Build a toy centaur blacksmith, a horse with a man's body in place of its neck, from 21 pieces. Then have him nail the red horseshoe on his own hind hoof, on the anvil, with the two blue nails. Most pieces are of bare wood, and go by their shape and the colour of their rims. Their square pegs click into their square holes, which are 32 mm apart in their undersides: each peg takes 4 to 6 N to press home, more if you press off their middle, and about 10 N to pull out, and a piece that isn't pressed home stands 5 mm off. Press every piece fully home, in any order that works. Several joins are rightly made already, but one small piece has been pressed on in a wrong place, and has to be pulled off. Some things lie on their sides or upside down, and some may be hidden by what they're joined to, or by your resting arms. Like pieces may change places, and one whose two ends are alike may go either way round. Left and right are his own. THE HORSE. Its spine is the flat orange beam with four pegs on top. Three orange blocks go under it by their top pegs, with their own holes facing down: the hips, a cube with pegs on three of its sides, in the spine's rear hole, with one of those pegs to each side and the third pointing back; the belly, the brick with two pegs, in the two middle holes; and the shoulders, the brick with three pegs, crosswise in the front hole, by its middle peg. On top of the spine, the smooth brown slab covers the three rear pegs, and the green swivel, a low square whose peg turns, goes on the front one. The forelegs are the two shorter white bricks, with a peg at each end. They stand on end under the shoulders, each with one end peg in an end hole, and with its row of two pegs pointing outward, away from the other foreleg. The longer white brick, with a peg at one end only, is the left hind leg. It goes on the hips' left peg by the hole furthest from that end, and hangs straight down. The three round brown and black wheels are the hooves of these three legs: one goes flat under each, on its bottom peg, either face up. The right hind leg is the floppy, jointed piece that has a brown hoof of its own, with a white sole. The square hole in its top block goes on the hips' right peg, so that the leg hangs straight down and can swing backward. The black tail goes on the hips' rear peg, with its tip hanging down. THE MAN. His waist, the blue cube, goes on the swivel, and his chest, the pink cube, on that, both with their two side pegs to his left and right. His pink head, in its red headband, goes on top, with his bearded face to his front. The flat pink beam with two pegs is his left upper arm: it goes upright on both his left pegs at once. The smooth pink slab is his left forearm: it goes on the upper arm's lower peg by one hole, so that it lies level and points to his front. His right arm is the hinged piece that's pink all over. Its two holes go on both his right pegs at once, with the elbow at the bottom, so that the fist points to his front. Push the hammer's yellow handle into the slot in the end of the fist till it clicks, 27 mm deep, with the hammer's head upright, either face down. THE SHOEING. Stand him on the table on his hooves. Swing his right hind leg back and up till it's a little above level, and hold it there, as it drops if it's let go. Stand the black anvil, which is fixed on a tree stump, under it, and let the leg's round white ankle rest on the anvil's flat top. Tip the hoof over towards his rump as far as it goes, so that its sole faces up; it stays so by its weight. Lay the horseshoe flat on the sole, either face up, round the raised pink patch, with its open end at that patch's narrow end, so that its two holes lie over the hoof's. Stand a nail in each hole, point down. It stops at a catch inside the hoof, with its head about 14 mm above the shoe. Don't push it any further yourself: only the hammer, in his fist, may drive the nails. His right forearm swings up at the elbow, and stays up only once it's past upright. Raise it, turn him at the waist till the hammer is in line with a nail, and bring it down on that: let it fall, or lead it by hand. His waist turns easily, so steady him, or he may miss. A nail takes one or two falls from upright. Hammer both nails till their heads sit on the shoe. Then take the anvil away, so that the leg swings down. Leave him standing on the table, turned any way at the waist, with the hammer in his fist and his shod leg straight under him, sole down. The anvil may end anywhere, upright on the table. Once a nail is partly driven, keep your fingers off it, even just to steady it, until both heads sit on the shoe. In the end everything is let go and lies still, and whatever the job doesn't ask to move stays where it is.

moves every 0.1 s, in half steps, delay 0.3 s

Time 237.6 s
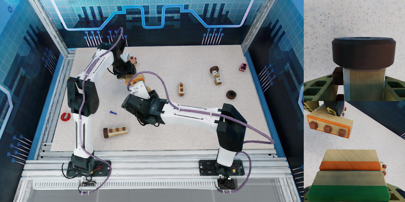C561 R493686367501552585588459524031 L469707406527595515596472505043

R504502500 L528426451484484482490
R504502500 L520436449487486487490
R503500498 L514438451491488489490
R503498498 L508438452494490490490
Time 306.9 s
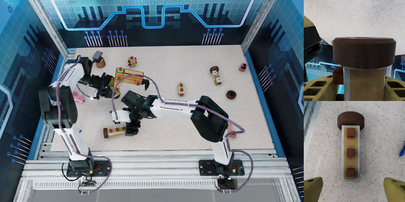C561 R459718340443582494484496599075 L457698376583556493497517599042

R495508496492498503500 L501494502
R495508496492500503500 L501494502
R496508498493500500500 L501494502
R498508497493500500500 L501496502
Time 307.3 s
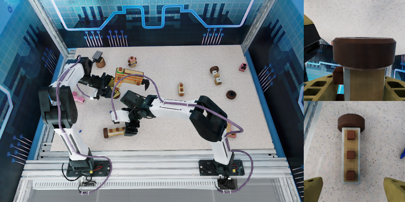C561 R458718340443582493483497598075 L457698376583556493497517599042

R498510497493500500500 L501496502
R498510497493500500500 L501496502
R498510497493500500500 L501496502
R491520494493500500500 L499496503
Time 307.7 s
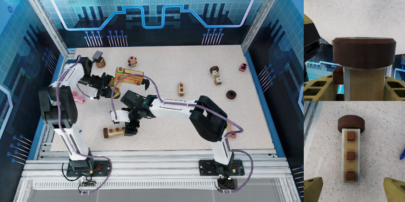C561 R458718340442581493483497598075 L457698376583555493498517599042

R484530494493500500500 L499496503
R479536492493500500500 L501498502
R474536488493500500500
R471530488494500502500
R467526490495500503500
R475516495495502503500
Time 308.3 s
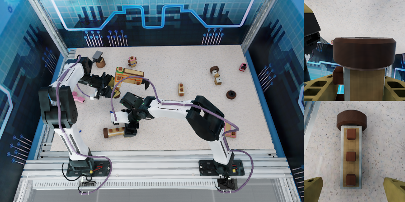C561 R457723339444582491482498598075 L457697376583555493498516599042

R477516498495502503500
R479516497495502503500
R479518497
R482516495
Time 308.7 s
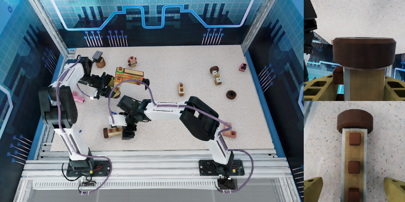C561 R454727338444582490481499598075 L457697376583555493498516599042

R484514494
R482512495
R481516496
R481518496
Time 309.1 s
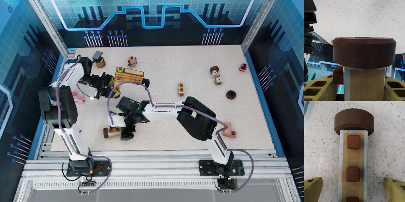C561 R452729338443582490481499598075 L457697376583555493498516599042

R485516495
R489510498
R490504499
R492504498
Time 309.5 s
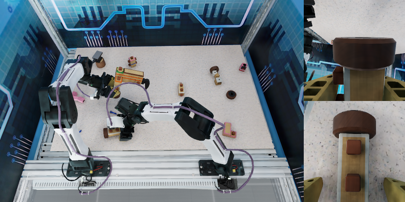C561 R450731337443582490481499598075 L457697376583555493498516599042

R492504498
R493506497
R493506497
R493506497
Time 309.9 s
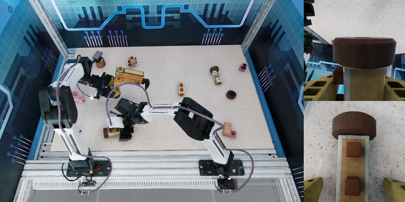C561 R450731337443581490481499598075 L457697376583555493498516599042

R493506497
R494506499
R496506498
R496504498
R496500498
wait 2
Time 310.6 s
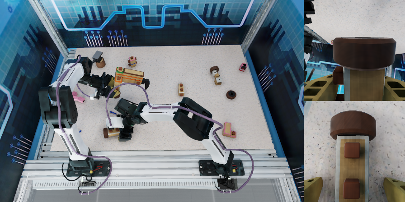C561 R449732337443581490482500598075 L457697376583555493498516599042

hold
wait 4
R500500500500500500460
R500500500500500500460
R500500500500500500462
